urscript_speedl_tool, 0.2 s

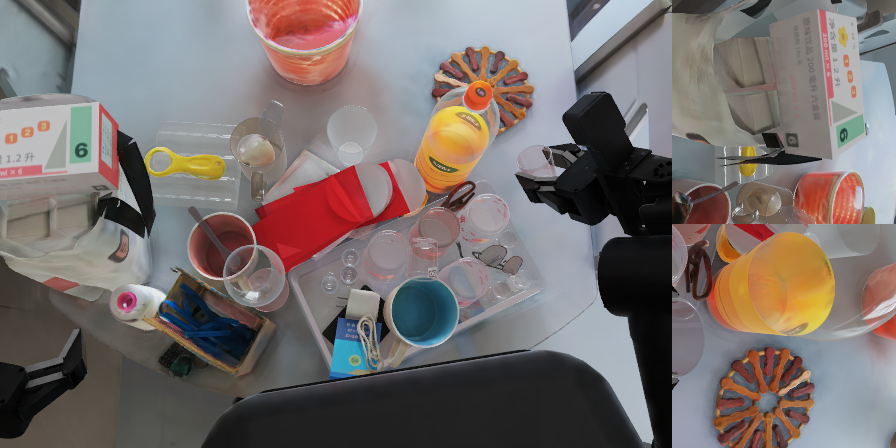R 271 740 252, -36 81 47, 75 -5 66, 44. L -326 641 46, 9 60 80, 99 0 -11, 107. Camera 898, 0 97 23, 100 0 0

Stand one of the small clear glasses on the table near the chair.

speedl(in_tool([-0.033, 0.026, 0.014, -0.21, 0.25, 0.30]), a=5) # right
rq_move(175) # right
speedl(in_tool([0.000, 0.000, 0.000, 0.00, 0.00, 0.00]), a=5) # left
rq_move(0) # left
